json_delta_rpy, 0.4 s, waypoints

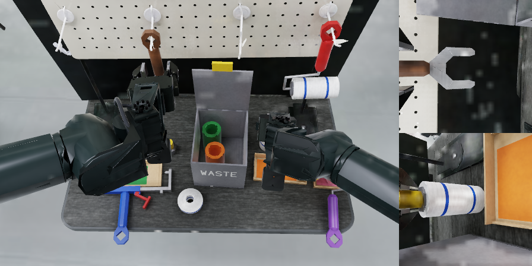R 629 -146 125, 71 -10 -70, 12 99 -1, 22. L 635 125 319, 94 5 -33, -5 100 1, 48. Camera 145 -1 865, 52 5 -85, 1 -100 -5

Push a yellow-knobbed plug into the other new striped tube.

{"right": {"position": {"x": -9.1, "y": 3.0, "z": 46.9}, "rotation": {"roll": 0.7, "pitch": -0.5, "yaw": 0.3}, "grip": 0.00}, "left": {"position": {"x": -56.9, "y": -0.8, "z": 2.4}, "rotation": {"roll": -8.5, "pitch": 4.4, "yaw": 2.7}, "grip": 0.47}}
